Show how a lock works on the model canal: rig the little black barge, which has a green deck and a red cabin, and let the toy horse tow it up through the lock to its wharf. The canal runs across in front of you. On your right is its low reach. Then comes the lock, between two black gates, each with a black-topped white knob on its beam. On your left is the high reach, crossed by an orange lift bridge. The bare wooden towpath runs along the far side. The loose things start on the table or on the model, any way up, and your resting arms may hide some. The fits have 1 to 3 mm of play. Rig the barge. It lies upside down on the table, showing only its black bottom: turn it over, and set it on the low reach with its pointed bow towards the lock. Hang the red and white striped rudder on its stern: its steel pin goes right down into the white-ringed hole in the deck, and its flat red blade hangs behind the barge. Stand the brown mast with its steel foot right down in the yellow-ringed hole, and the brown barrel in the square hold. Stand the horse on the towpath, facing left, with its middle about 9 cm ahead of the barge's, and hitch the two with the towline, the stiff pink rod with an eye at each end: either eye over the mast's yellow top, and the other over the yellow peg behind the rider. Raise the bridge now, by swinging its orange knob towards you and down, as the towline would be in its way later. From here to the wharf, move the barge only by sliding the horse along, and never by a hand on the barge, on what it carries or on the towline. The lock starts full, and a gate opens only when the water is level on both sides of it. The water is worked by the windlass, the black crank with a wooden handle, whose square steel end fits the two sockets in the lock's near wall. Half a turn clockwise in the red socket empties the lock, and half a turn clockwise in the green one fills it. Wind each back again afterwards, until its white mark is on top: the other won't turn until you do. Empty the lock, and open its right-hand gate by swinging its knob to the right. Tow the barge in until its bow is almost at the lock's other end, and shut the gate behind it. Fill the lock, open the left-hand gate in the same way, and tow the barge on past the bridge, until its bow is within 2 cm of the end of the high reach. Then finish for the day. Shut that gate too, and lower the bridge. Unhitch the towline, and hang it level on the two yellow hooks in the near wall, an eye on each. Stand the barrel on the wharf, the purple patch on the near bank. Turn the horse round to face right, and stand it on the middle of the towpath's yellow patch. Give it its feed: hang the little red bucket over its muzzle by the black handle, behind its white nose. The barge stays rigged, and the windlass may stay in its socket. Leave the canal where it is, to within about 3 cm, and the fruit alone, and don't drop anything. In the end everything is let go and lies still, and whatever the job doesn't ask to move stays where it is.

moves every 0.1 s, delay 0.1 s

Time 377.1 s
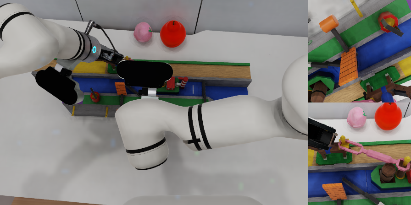C568 R497662317503587550600500494015e542568277 L474652346528586543416500555018e413582274

R504500507
R504500506
R503500506e507505501
R503500507e507506501
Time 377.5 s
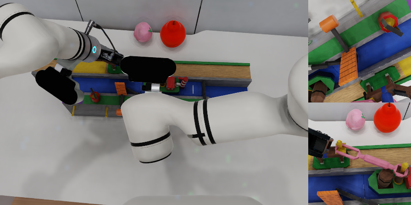C568 R498662319503587550600499495015e543568277 L474652346528586543416500555018e413582274

R503500507
R502500507
R502500506
R501500506
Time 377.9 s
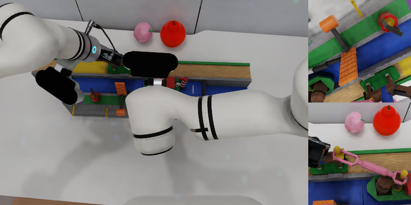C568 R499662322503586550600499494015e545569278 L474652346528586543416500555018e413582274

R501500507
R501500505
R501500502
hold
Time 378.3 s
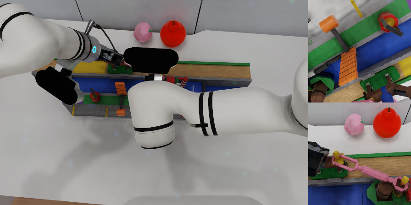C568 R499662324503586550600499494015e545569278 L474652346528586543416500555018e413582274

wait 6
L493501500499500500490
L488501500
L484501500
L483501500
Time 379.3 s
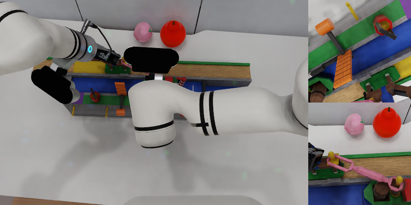C568 R499662324503587550600500494015e545569278 L471652346528586542417501555018e411581273

L481502501
L480502501
L477502501
L475502501
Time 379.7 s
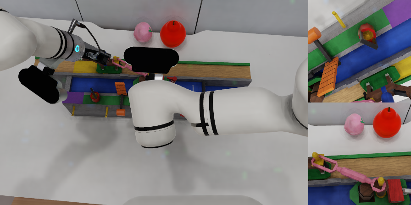C568 R499662324503587550600500494015e545569278 L464652347529586542417501556018e408581271

L474502501
L474502501
L473502500
L472502500
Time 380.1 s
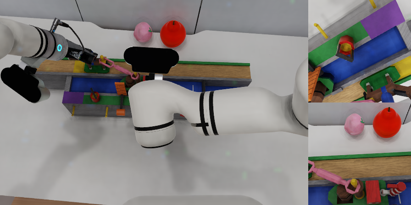C568 R499662324503587550600500494015e545569278 L455652347529586542417501556018e404579268

L473502500
L473502501
L473502501
L473502500e491492494
